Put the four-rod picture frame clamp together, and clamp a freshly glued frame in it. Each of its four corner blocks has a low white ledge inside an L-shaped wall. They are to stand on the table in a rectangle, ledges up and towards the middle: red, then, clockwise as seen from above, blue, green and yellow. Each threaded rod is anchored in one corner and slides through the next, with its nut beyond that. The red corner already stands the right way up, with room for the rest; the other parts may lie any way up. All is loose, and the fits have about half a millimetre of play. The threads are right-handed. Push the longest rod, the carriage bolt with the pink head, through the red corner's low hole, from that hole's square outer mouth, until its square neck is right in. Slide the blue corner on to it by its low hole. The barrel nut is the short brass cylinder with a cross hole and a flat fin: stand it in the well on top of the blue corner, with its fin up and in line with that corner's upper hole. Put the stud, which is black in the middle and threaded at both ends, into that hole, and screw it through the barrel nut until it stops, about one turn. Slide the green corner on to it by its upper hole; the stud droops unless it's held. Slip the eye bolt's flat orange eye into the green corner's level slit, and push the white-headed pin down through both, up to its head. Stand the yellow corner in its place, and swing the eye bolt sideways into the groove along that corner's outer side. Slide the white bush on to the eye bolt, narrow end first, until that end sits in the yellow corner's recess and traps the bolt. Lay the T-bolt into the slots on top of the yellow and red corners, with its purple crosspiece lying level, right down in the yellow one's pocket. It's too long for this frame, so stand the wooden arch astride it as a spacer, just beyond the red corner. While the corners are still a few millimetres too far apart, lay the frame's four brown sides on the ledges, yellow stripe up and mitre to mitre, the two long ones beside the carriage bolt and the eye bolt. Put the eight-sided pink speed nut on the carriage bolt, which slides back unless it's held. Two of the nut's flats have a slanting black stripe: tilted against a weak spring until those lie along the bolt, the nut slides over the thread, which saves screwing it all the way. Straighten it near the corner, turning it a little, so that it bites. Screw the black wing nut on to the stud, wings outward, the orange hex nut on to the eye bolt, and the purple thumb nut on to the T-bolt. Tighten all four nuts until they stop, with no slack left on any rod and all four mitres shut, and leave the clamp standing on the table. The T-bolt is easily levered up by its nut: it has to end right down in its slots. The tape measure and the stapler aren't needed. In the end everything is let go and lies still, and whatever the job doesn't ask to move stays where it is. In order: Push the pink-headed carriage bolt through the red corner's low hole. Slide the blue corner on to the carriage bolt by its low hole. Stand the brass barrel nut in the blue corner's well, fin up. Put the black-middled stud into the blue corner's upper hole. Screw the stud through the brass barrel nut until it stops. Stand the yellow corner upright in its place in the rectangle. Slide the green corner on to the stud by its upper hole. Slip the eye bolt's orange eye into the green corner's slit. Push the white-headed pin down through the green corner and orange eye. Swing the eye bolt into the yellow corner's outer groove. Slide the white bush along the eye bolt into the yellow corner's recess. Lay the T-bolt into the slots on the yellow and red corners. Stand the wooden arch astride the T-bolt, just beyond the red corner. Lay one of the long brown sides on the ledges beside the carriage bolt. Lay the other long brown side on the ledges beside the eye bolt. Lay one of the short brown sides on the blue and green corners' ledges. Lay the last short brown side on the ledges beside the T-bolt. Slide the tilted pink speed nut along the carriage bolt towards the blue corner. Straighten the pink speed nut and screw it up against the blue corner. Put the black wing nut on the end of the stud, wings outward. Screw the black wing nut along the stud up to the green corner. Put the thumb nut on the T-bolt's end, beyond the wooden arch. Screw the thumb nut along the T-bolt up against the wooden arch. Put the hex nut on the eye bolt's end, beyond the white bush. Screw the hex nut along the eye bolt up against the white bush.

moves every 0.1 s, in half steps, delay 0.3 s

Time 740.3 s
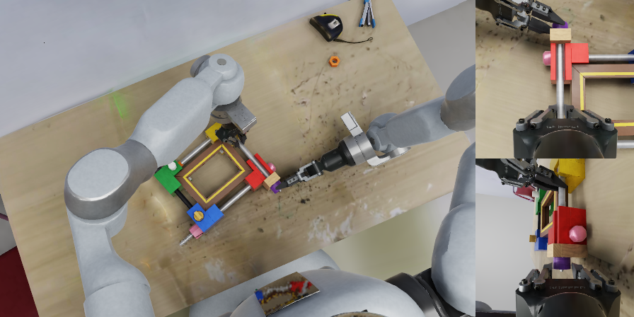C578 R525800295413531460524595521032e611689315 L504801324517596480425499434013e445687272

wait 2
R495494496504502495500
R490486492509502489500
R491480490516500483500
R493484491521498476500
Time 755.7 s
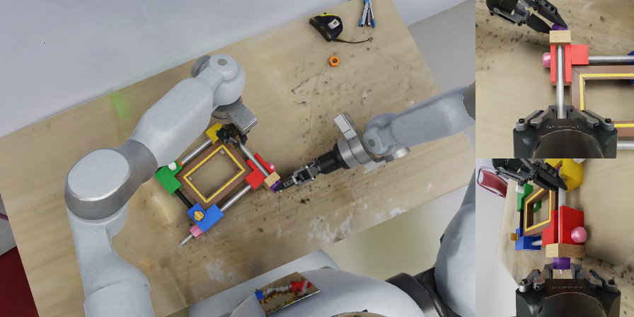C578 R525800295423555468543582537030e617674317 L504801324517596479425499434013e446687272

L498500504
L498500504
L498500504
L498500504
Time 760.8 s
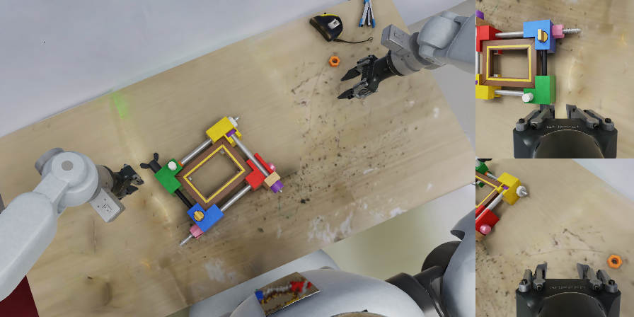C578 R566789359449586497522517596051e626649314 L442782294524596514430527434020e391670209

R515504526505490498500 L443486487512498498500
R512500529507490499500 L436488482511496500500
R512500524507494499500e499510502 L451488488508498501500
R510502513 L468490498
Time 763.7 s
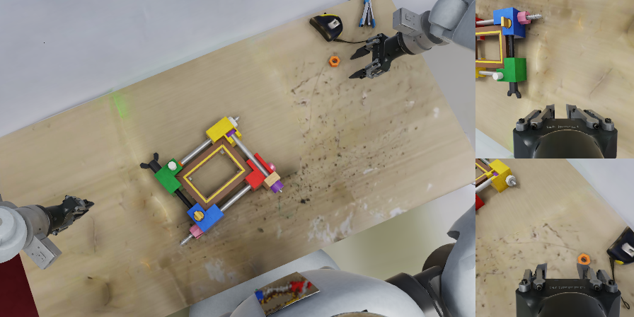C578 R572788371449586500511507599051e623653316 L416778282525593527433537436020e390664181

Re521516487
Re541534474
R498498504e549544466
R497496503e545548464
R496496505e539550462
R495496502e535554462
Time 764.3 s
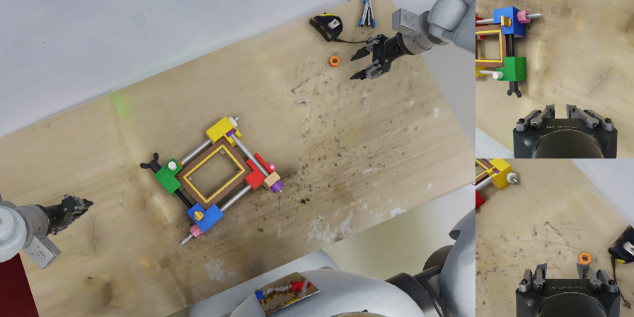C578 R573789370451587499510507599051e628657313 L416778282525593527433537436020e390664181

R495496502e530556463
R497496503e524558462
R495496502e519560465
R497496503
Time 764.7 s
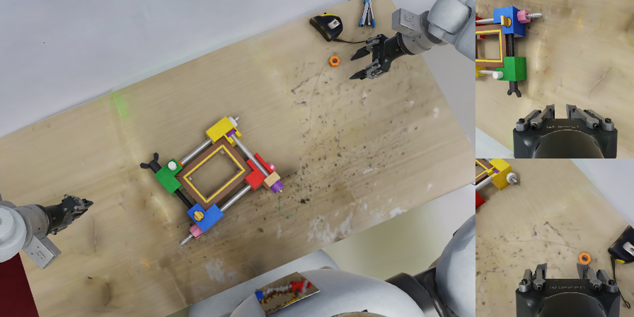C578 R573789371451587499510507599051e635667305 L416778282525593527433537436020e390664181

R499496502
hold
hold
hold
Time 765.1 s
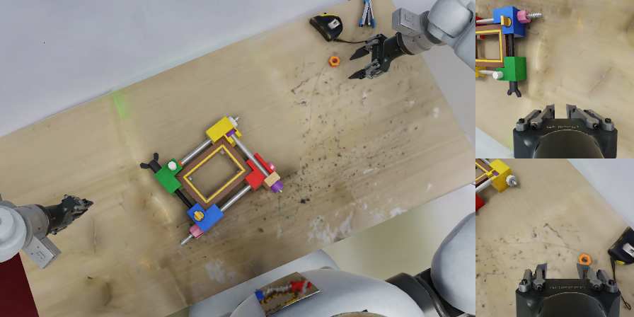C578 R572789371449586499511507599051e639676300 L416778282525593527433537436020e390664181

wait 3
R496504498513488501500
R495506496524478499500
R497508490527476498500
R496508494528474501500
R498510495527474498500
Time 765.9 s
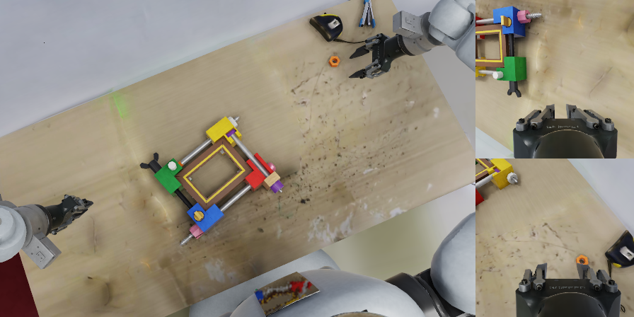C578 R572789371450586503505500600051e640676299 L416778282525593527433537436020e390664181

R500510496528476496500
R497508497529476497500
R500510496528476496500
R498510495528476496500
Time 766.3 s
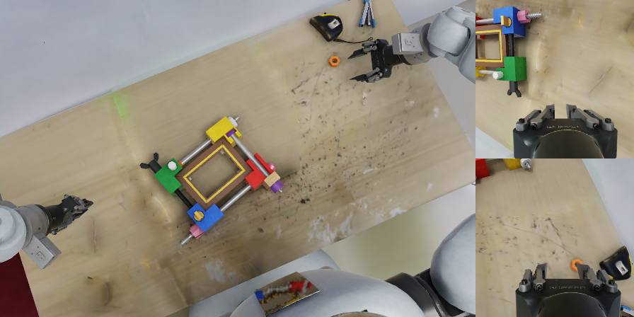C578 R572791371450586512486478597051e643674296 L416778282525593527433537436020e390664181

R500510496528476496500
R500510494526476494500
R500510496527476492500
R497508497529476492500
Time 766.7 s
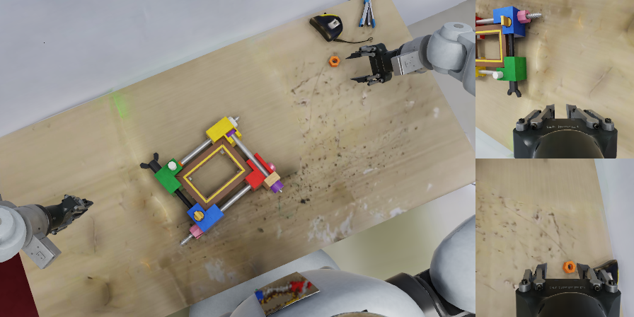C578 R572792372449583522468458585051e645673293 L416778282525593527433537436020e390664181

R498510495527476492500
R500512496525478491500
R499510497527478492500
R502510496528478490500
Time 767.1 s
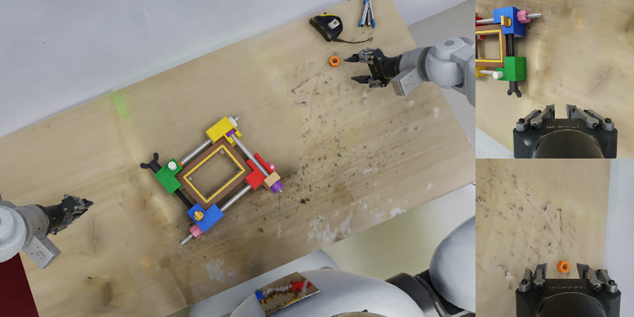C578 R572794372450581531451444567051e646672292 L416778282525593527433537436020e390664181

R502512496529478488500
R499510497529480488500
R500512496527480487500
R500512496528480485500
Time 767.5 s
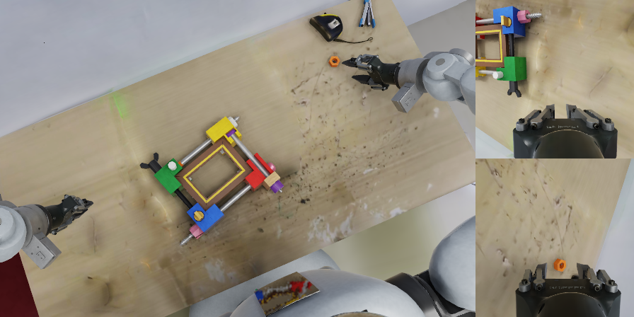C578 R573795373450577540437436544051e647672291 L416778282525593527433537436020e390664181

R498512499528480485500
R495512496526480485500
R497512497526480485500
R495510496526480485500
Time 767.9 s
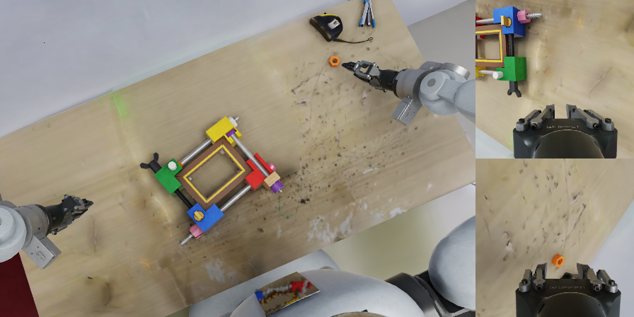C578 R574797374451572549425437518051e647673291 L416778282525593527433537436020e390664181

R498512499527482483500
R498512499527482481500
R499514497527482481500
R499512497527484481500
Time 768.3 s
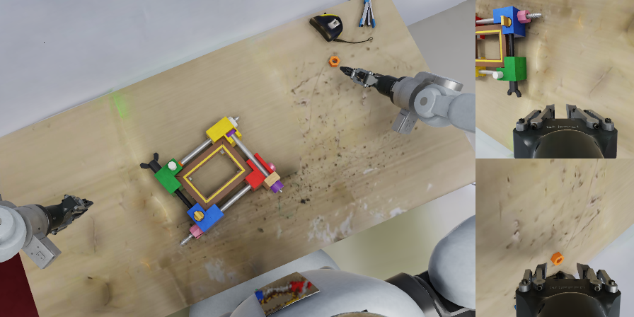C578 R574799375452567557416446494051e646675291 L416778282525593527433537436020e390664181

R503514499526484478500
R500514500526484478500
R504512502526484478500
R503514499526484478500
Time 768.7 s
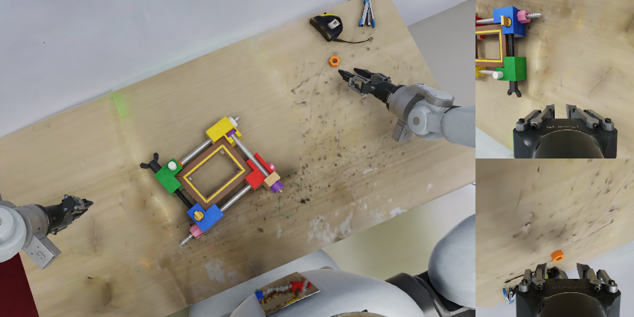C578 R573800375454561565412462472051e644677292 L416778282525593527433537436020e390664181

R504514502526486478500
R499512502524488478500
R498508504524488478500
R497504501513492488500e499518493
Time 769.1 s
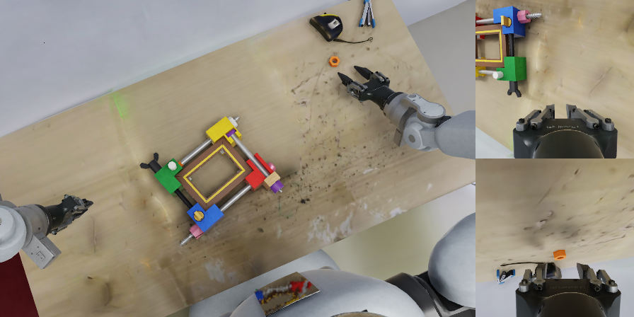C578 R574801376455554571412485456051e642681294 L416778282525593527433537436020e390664181

Re505510489
R506500502
R504502502
hold
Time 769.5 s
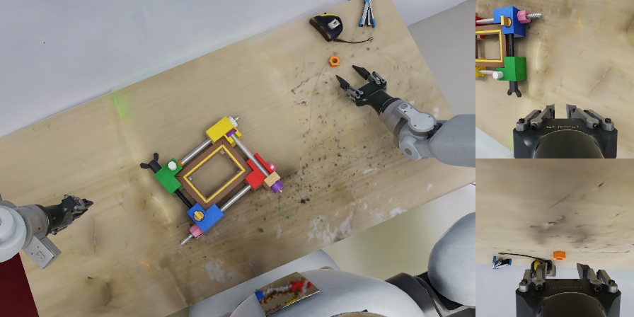C578 R573802376456550575414501449051e640684295 L416778282525593527433537436020e390664181

hold
hold
hold
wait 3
R494510519
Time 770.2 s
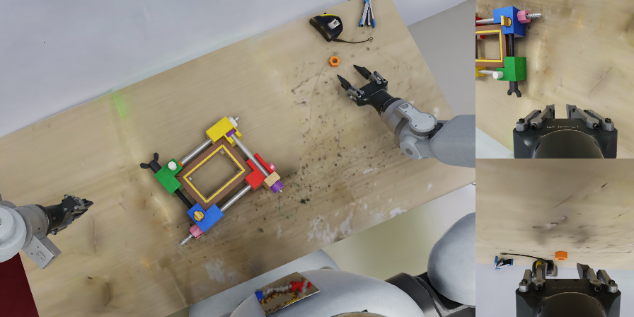C578 R574803376456550575414501449051e640685294 L416778282525593527433537436020e390664181

R490520535
R491514533
R490510529
R488510523e492522494
R487508521e495522491
R494510515
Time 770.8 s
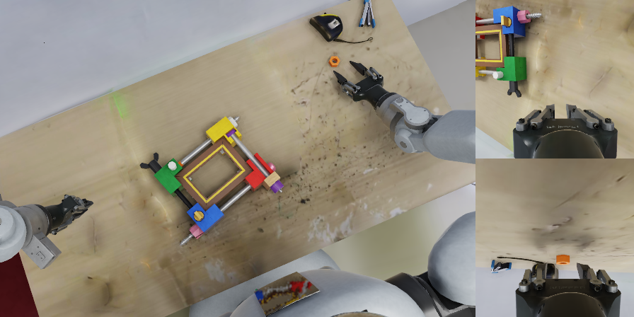C578 R572806381456550575414501449051e637688296 L416778282525593527433537436020e390664181

R493508512
R495504507
R496502505
R495502507
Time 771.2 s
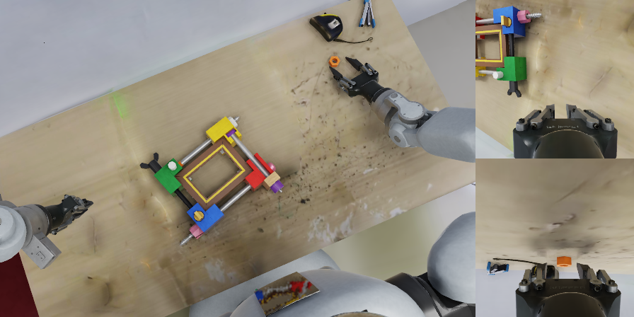C578 R570808385456550575414501449051e636692296 L416778282525593527433537436020e390664181

R491504507e500514489
R492504510e501516487
R495504507
R497502501500500500460
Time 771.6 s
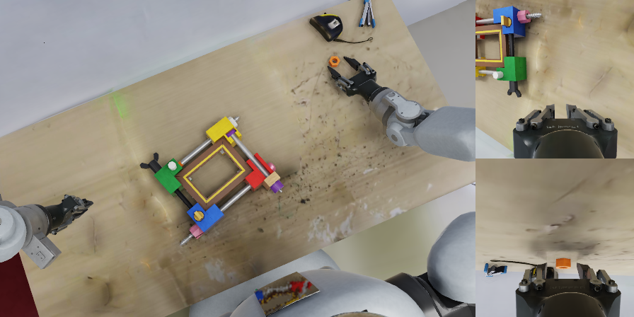C578 R568809386456550575414501449051e634693296 L416778282525593527433537436020e390664181

R498500499500500500460
R500500500500500500460
R500500500500500500475
R500500500500500500475
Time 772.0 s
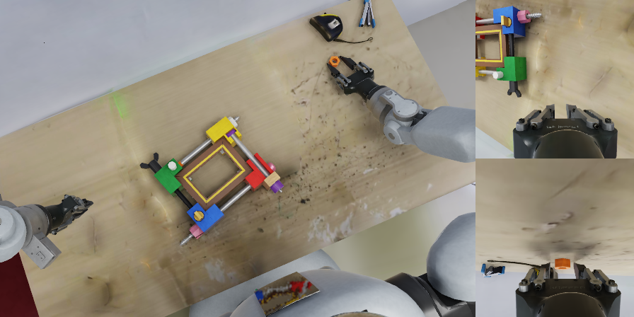C578 R568809387456550575414501449040e634695295 L416778282525593527433537436020e390664181

R500500500500500500475
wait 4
R493466497
R486434497
R471428490490502513490
R458444481479504524490
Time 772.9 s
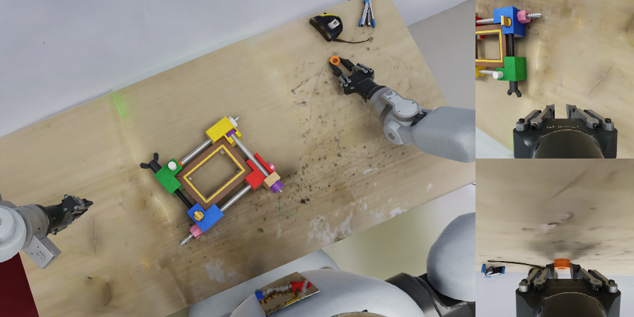C578 R568809386456550575414501449025e635694294 L416778282525593527433537436020e390664181

R452466474477504525490
R448480474476504527490
R448492470474506526490
R449494471473506524490
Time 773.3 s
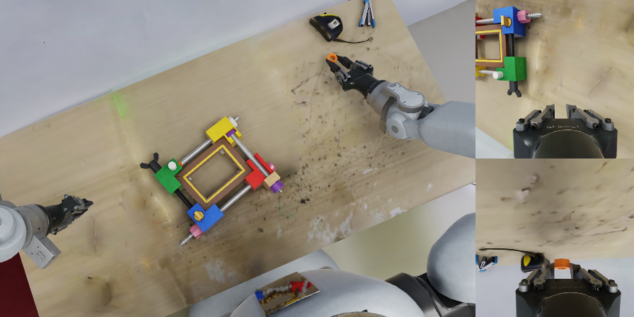C578 R562799383453553570413487452025e640687293 L416778282525593527433537436020e390664181

R446498467471506523490
R446496469473506524490
R442496468470506525490
R445498466469508522490
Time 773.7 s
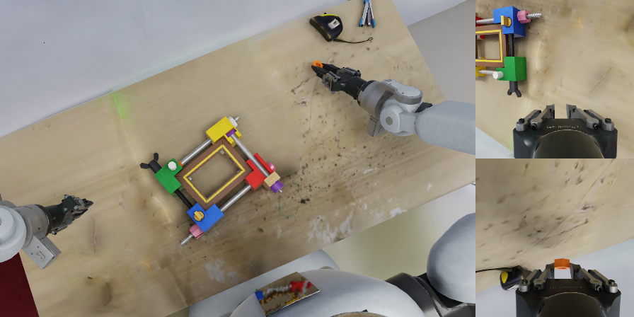C578 R552798377446557562416462462025e641686293 L416778282525593527433537436020e390664181

R444494468472508521490
R443496466470506520490
R445498466468506519490
R445496471468508519490
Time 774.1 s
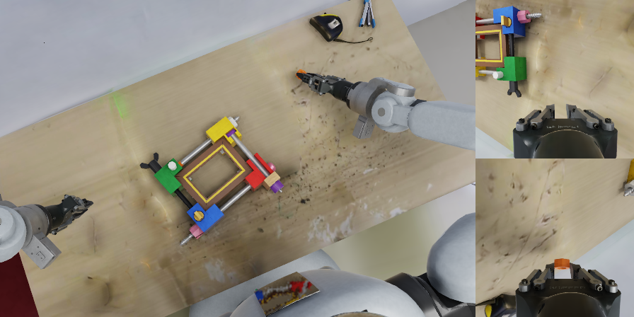C578 R542797371440560553421443476025e640687293 L416778282525593527433537436020e390664181

R445494471469508518490
R445496471469508518490
R445496471467508517490
R449500471468508515490
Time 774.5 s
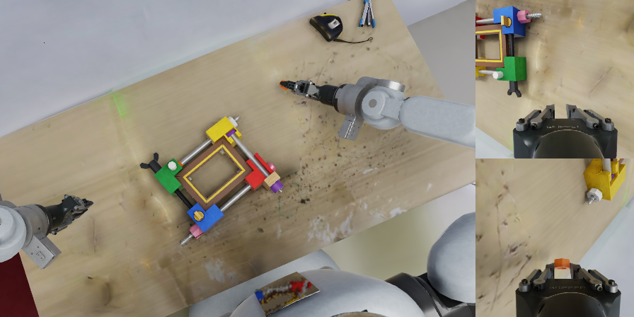C578 R530798363434563541431428499025e637690294 L416778282525593527433537436020e390664181

R452504474469508513490
R452510474467508512490
R456518475468508510490
R461524480473508508490
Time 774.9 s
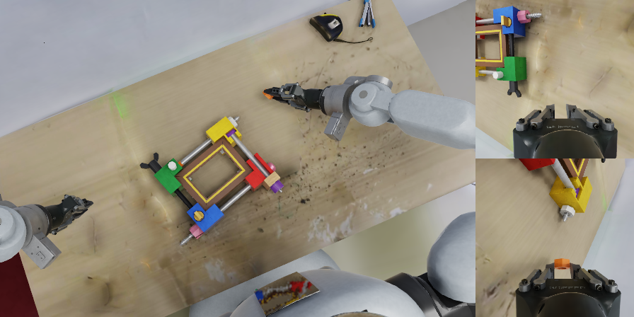C578 R518797356428563529441422522025e634694296 L416778282525593527433537436020e390664181

R472524484479506504490
R480520485484502502490
R483516489490502503490
R484514491492502503490
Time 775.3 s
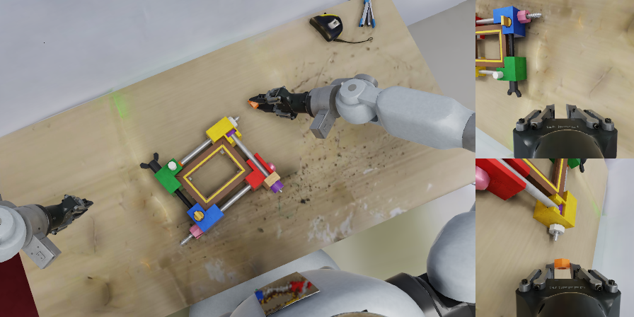C578 R509801351425563520449425542025e629699297 L416778282525593527433537436020e390664181

R487512490493502501490
R492510494494502500490
R493508495
R493508495496502500490
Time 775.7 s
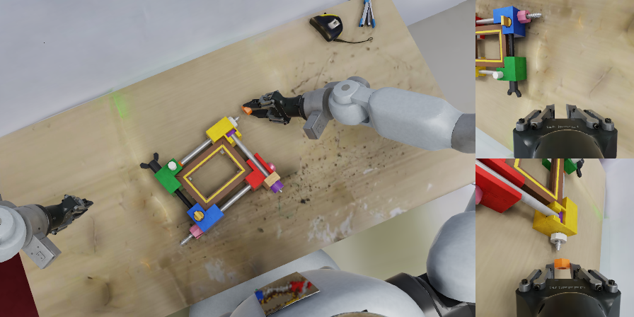C578 R506804348423562516451428549025e625702298 L416778282525593527433537436020e390664181

R494508493
R494508493496500500490
R495506496496500500490
R498504499
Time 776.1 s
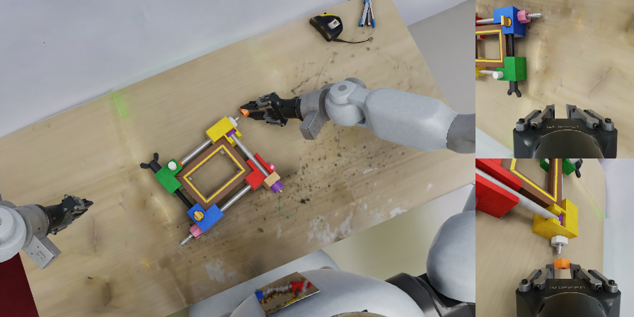C578 R504805347423563515452429552025e624703298 L416778282525593527433537436020e390664181

hold
hold
hold
hold
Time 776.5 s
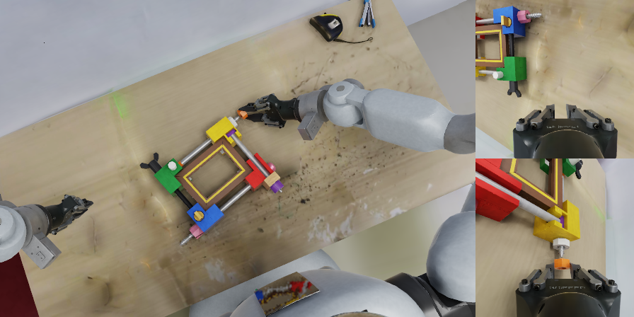C578 R503806346423563513452430553025e623704298 L416778282525593527433537436020e390664181

R498504495511502509504
R498508488525504519500
R504516480527506520490
R500512485527506520490
R495504491518504514490
R495504491510502506490
